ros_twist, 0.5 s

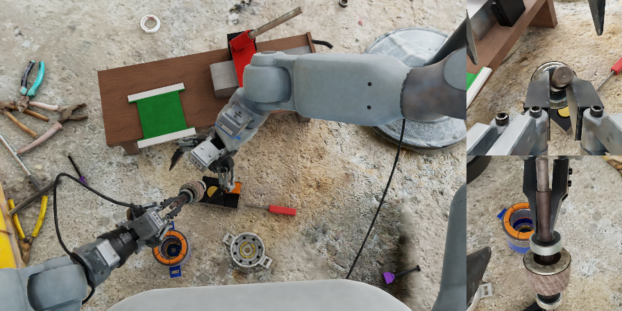R 329 89 263, -45 56 -70, 70 71 12, 100. L 304 103 253, 58 -67 -47, -81 -54 -23, 12. Camera 104 7 1197, 29 -2 -96, -5 -100 0

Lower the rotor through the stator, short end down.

right_twist: {linear: {x: -0.049, y: 0.035, z: 0.032}, angular: {x: 0.01, y: 0.24, z: 0.01}}
right_gripper: {position: 0.101}
left_twist: {linear: {x: -0.056, y: 0.029, z: 0.023}, angular: {x: 0.31, y: 0.25, z: -0.33}}
left_gripper: {position: 0.000}
